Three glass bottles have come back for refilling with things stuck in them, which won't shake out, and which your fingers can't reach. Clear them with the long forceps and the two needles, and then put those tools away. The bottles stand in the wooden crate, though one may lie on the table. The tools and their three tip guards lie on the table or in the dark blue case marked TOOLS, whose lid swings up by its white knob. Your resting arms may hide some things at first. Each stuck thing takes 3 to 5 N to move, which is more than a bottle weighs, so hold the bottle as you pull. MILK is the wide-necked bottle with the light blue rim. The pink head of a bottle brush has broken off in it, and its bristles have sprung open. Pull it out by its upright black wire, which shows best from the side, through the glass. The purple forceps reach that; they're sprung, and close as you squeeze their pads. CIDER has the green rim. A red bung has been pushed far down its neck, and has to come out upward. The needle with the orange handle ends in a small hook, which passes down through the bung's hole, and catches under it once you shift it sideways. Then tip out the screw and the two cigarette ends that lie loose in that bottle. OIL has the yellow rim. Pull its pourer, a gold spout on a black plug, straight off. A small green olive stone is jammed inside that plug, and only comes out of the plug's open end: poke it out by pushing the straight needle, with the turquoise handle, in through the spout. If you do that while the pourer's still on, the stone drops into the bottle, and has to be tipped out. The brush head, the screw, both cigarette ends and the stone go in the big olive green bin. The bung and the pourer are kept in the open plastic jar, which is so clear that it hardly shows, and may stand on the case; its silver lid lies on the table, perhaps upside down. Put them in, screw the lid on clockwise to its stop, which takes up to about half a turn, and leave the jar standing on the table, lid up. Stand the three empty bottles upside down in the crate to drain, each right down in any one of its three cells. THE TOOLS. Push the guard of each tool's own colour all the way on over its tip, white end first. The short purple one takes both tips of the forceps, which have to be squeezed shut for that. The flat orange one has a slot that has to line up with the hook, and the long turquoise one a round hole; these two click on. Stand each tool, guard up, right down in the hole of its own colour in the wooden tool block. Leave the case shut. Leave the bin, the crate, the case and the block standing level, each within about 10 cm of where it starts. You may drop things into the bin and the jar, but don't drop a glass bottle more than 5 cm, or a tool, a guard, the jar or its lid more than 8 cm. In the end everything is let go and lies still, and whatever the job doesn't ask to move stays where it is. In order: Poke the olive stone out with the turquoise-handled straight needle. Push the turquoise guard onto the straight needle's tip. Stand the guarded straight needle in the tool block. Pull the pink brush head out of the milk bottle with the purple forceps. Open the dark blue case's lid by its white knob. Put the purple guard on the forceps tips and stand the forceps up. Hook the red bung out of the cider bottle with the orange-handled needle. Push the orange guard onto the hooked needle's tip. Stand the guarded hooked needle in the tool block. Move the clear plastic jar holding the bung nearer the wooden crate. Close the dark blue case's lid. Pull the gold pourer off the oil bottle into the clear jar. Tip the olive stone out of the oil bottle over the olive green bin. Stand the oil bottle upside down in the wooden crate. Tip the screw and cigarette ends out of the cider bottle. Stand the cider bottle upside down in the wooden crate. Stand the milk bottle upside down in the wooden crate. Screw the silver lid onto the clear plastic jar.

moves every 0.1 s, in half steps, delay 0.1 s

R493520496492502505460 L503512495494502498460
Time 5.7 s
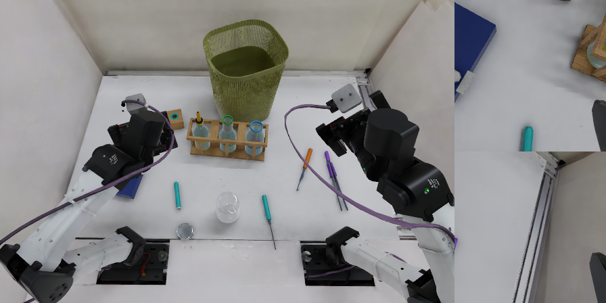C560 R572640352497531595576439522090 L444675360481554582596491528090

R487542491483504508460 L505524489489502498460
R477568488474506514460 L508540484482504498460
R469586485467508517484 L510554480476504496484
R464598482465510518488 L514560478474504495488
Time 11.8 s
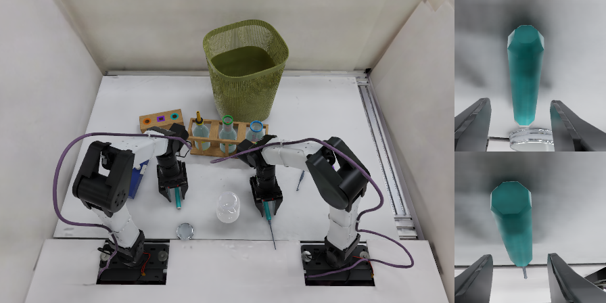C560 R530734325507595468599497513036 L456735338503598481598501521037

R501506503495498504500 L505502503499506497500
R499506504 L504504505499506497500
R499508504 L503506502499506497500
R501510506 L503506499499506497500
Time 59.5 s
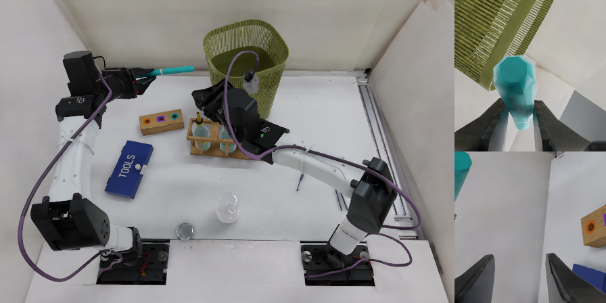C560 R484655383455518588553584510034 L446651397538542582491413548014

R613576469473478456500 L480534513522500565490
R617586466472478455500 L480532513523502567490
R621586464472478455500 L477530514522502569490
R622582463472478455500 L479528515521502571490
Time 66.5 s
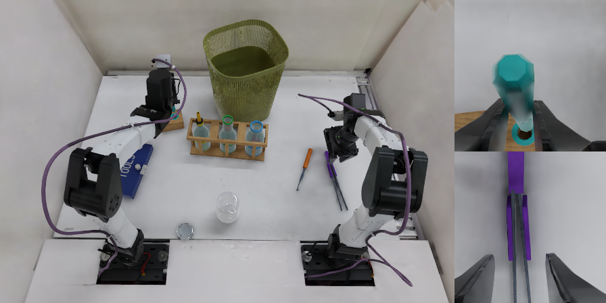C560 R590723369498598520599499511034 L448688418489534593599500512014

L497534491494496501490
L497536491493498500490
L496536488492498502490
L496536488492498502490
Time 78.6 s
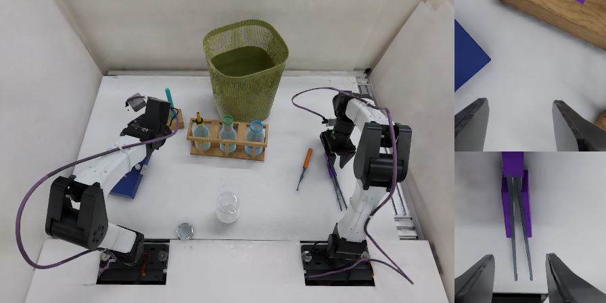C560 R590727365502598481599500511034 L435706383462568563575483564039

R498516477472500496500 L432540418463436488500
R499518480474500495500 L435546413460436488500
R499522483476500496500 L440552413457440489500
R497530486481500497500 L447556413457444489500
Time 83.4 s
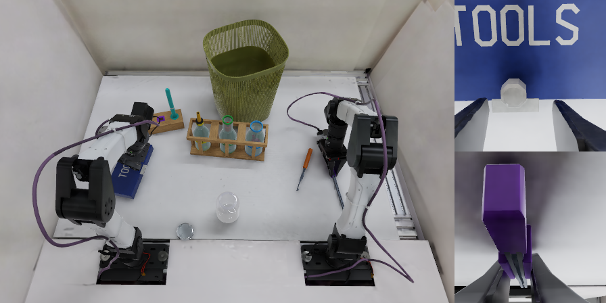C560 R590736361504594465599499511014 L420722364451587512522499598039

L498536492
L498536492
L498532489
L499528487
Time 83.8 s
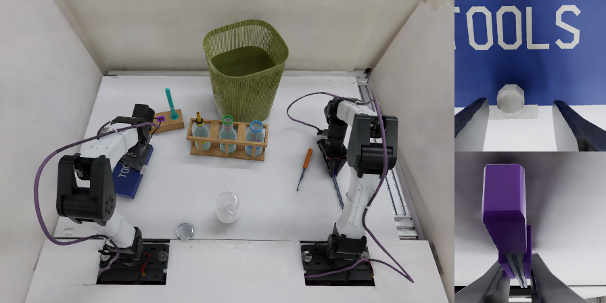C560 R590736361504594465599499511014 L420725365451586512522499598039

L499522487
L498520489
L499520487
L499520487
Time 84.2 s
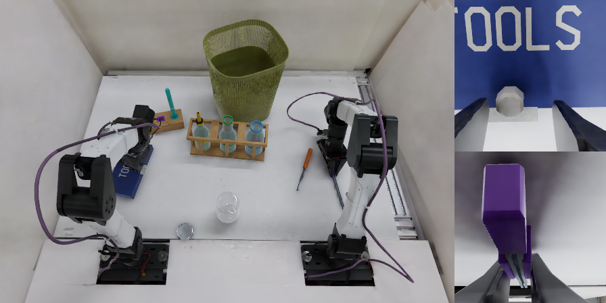C560 R590736361504594465599499511014 L420725365451586512522499598039

L499520487
L498512492
L499506497
hold
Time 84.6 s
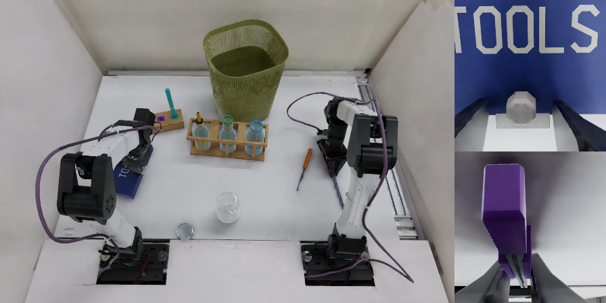C560 R590736361504594465599499511014 L420727363451587510522501598039

hold
hold
hold
L498498499500498500474
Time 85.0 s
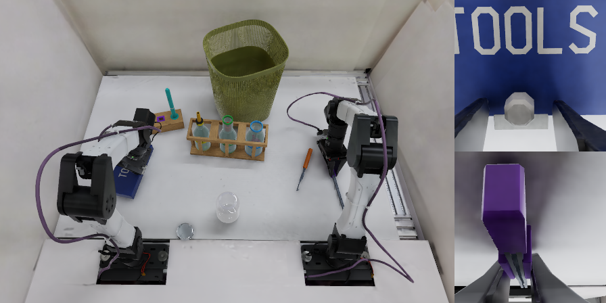C560 R590736361504594465599499511014 L420728363451587510522501598039

L498498499500498500474
L500498500500498500480
hold
hold
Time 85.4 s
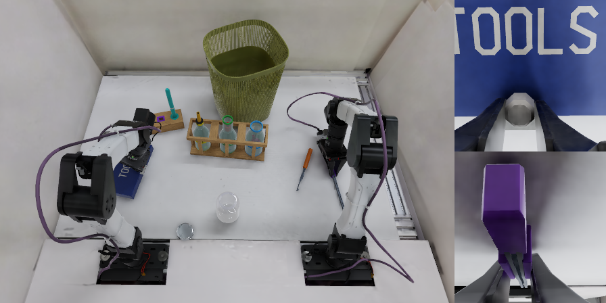C560 R590736361504594465599499511014 L420728363451587510522501598017

hold
L500498500500500500507
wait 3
L499494502
L497488501499500497500
L493476503498500492500
L490462505499500487500
L478446507498500482500
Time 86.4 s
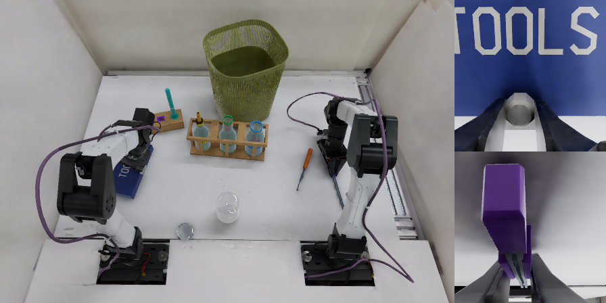C560 R590736361504594465599499511014 L420727363454588509520501598017

L468432508498502482500
L455424511499504480500
L444422513499506480500
L434428514498508477500
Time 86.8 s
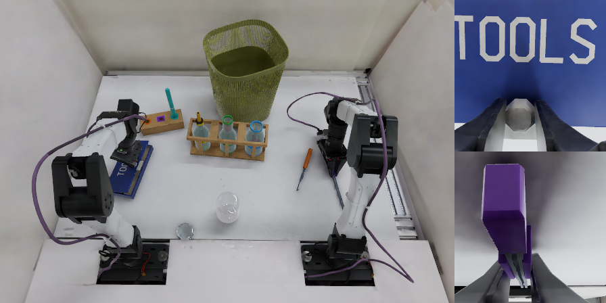C560 R590736361504594465599499511014 L415719364465593505518502598017

L431438515498508477500
L453460510498510484500
L466480509495512482500
L474488507495514482500
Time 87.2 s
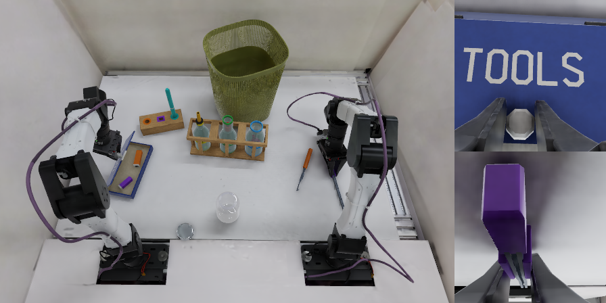C560 R590736361504594465599499511014 L405712366471596505516500599017

L469488511496512481500
L467490510496510483500
L473494509497510486500
L478496507498510489500
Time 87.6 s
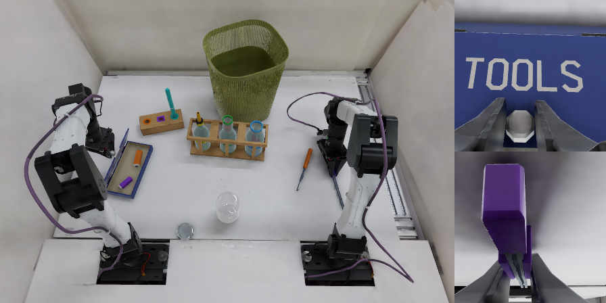C560 R590736361504594465599499511014 L400711367480598503517501598017

L481496507499508490500
L485498505500508493500
L485498505502508494500
L484500506500506493500
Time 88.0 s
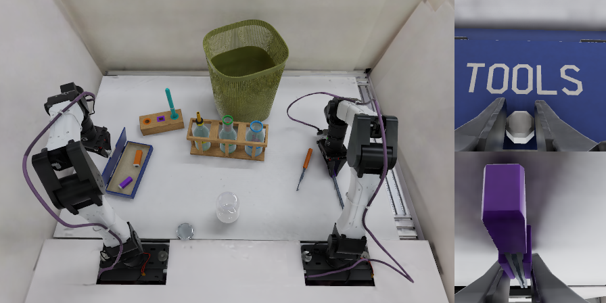C560 R590736361504594466599499511014 L398711368484599502519501598017

L482500505499506494500
L482500505499506494500
L488500504501506496500
L492500505499506497500
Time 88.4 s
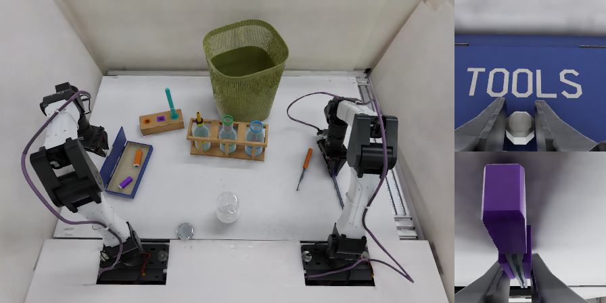C560 R590736361504594466599499511014 L396711368486599502519501598017

L495500504501506498500
L495500504
L496500502
L496500502
hold
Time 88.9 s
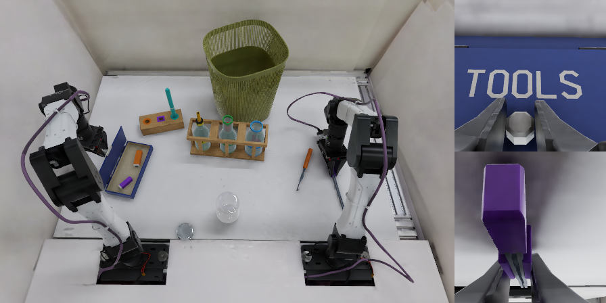C560 R590736361504594466599499511014 L395711368486599502520501598017

hold
hold
hold
hold
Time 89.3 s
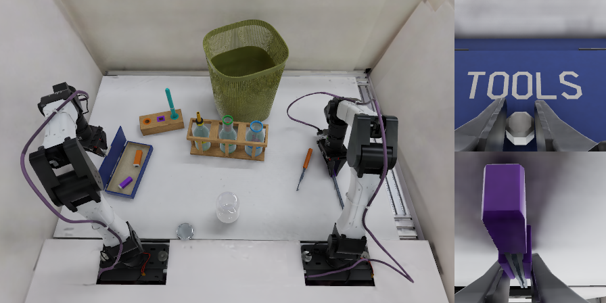C560 R590736361504594466599499511014 L395711369486599503521500598017

hold
L502498501500500500520
L502500501500500500520
L502498501500500500516
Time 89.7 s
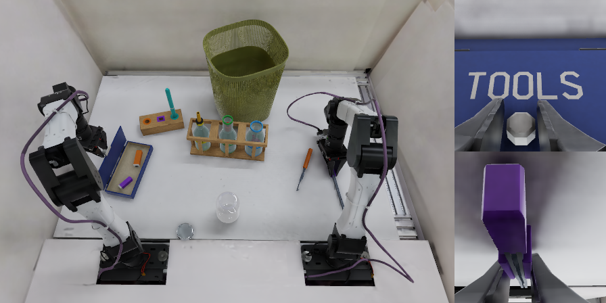C560 R590736361504594466599499511014 L395712368487599502522501598035

L502496504
L502496504
L501496506
L501496506
L501496506
L501498503
hold
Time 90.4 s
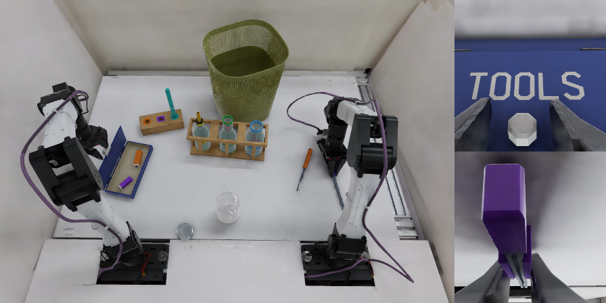C560 R590736361504594466599499511014 L395711368487599502522501598036

hold
R501500498500500500514
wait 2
R499498497499500502490
R500498493497500501489
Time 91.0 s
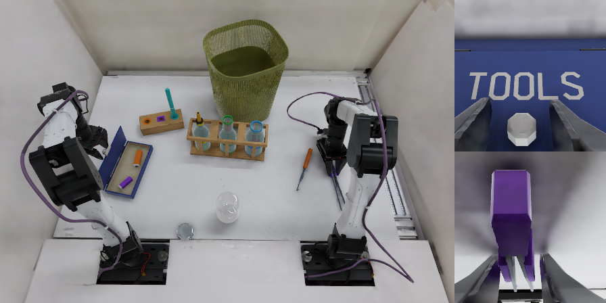C560 R590736362505594467599499511024 L395711368487599502521501598036

R500496493497500501492
R500496493
R500496493
R500496493
R500498493
R500498493
R500498493
R500498493
R500500493
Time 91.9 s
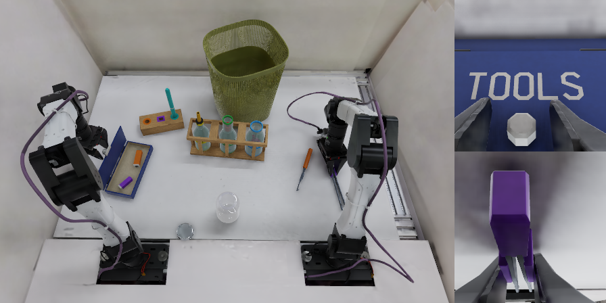C560 R590736362504594467599499511017 L395711368487599502521501598036

R501500496
R501500496
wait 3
R501498496 L501494498
R501494496497500501500 L502492497498500499500
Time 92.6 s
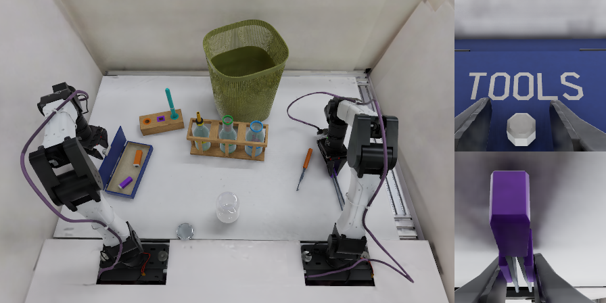C560 R590736362504594466599499511017 L395711368487599502521501598036

R501482496 L502480494
R501474496 L500468493497500498500
R499458497 L497450493
R499446502 L493436496
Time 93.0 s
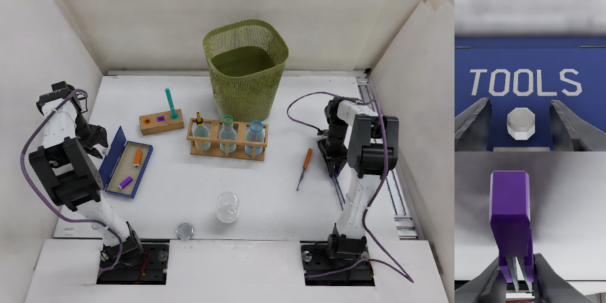C560 R590733360504593464599500511017 L394708369486599503521500598036

R492438509507498504500 L509440497502508501533
R485436516513494509500 L528448497505514503533
R473434516519490515500 L554462494507524507524
R465432518523486520500 L570456498515532510500
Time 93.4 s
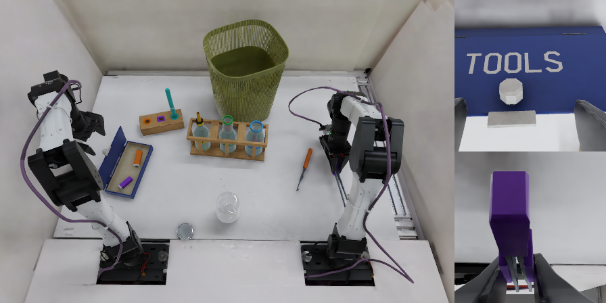C560 R588723360502595470599502513017 L397699371483598509525495597068

R456430519528482523500 L589458498522540514500
R451430521531482525500 L594468502525542516500
R448430521535480527500 L598482504529542519500
R445430522538478530500 L599488512531544518500
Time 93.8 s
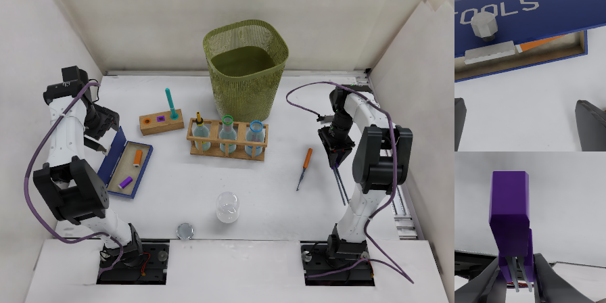C560 R583713361495598482598509520017 L410693370480595523543487590068

R443432522540478531500 L603494514536544518500
R440432523540476531500 L605492518539546521500
R437434523541476532500 L608494520542546520500
R436436525541474532500 L610492521545546519500
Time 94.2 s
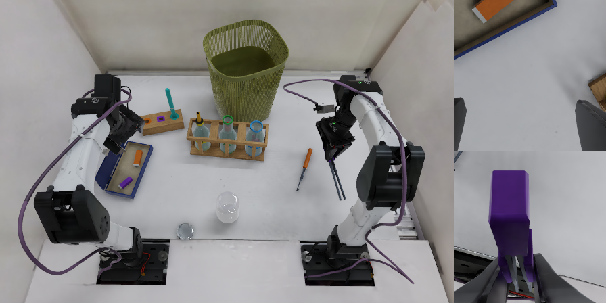C560 R575700361482598501593517534017 L431693370481587545567477571068

R435434527543474533500 L611492524546544518500
R434432529545474534500 L613492524548544517500
R432430535546474535500 L617492526550544516500
R430428538548474536500 L618490524551544517500
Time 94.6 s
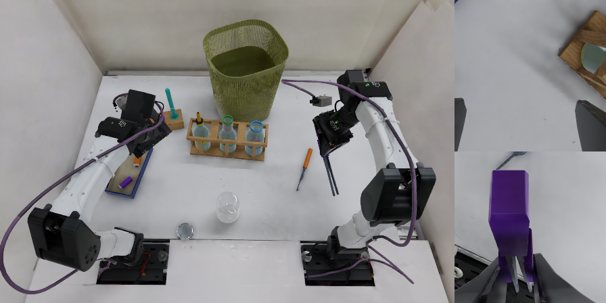C560 R568691360470594513587521545017 L447693370489577563582471550068

R431426541551472535500 L621488524552542515500
R428422544553472537500 L622484522553542513500
R431418544554472535500 L622486517552540512500
R431416544554472535500 L623486513550540511500
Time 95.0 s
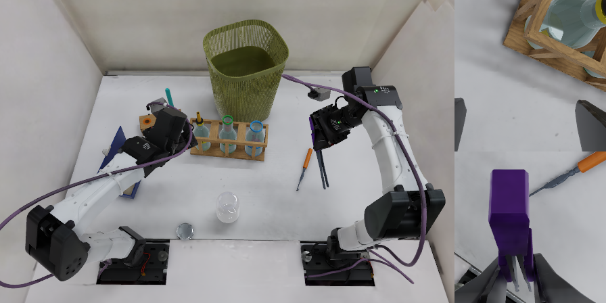C560 R560681360455585527578523558017 L467694369502562578593470522068

R432416542553470532500 L622488510548540510500
R432414542553470532500 L622494507547540512500
R433414540553470532500 L620504509545538515500
R435412541553470532500 L619510508544536517500
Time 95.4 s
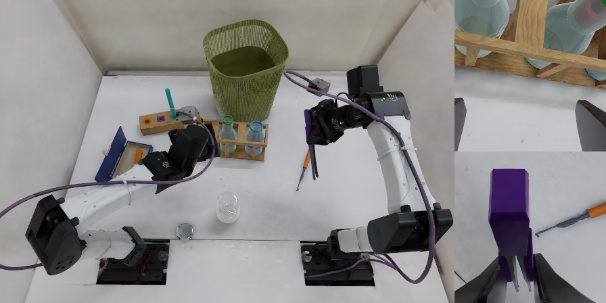C560 R553672360442574535569521570017 L485695368518546587596473495068

R435408541553470532500 L617504514545536515500
R434408538552470534500 L615494518547534512500
R434408538550468533500 L608488525549532508500
R437408538550468533500 L606484528549532506500
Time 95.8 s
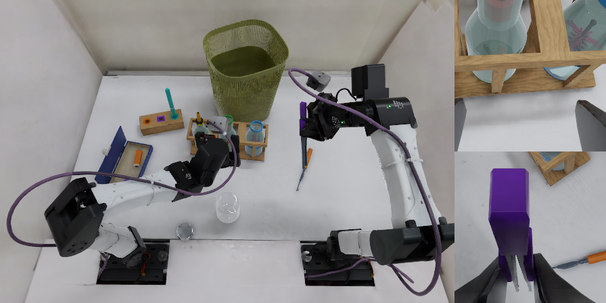C560 R547662360430559540559515579017 L502697369530533589595484474068

R439412535550470530500 L592486538548532507500
R445416533548470529500 L584486547546532506500
R450422529544474524500 L572482551543532504500
R456432527538476522500 L563476553540530500500
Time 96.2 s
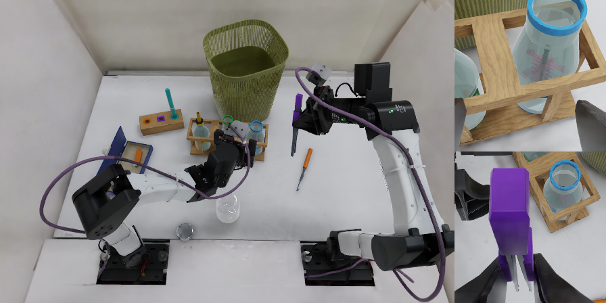C560 R541653361420545541549508587017 L513701374540521589592496460068

R465450528530482517500 L545464541531522496500
R475462527523486512500 L535454527524516492500
R481472526518490509500 L530452512518514490500
R484478525516492508500 L526458507515510491500
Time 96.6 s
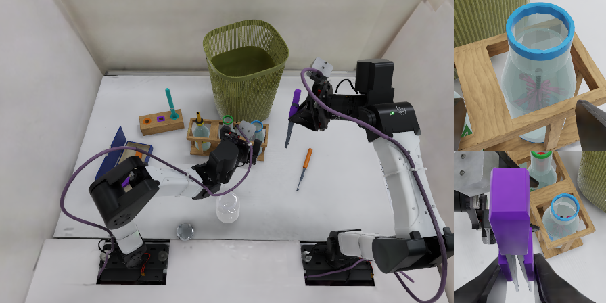C560 R539650361417539540544504590017 L516701379545514588589501454068

R484478525515492507500 L522468507512508493500
R484480525515492507500 L520472506510508492500
R488482523513494506500 L518478505509506494500
R490486522511496505500 L512488503505504496500
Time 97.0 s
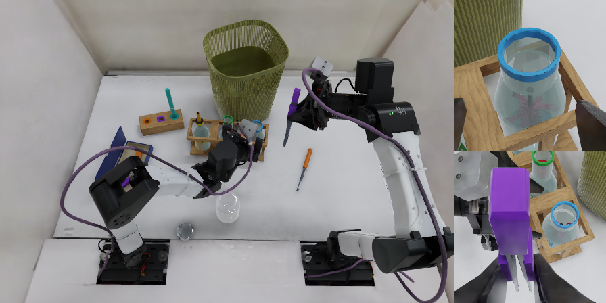C560 R537648362415536539542502591017 L518697380548509587588500452068

R494490520508498503500 L505500503
R497494515
R500496507
R502496501
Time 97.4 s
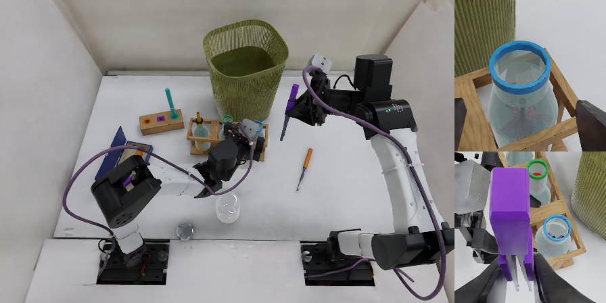C560 R537648365414534539541499591017 L519696380549507587587500451068

R501496498
R501496498
R501496498
R501496498
R501496498
R501496498
R501496498
hold
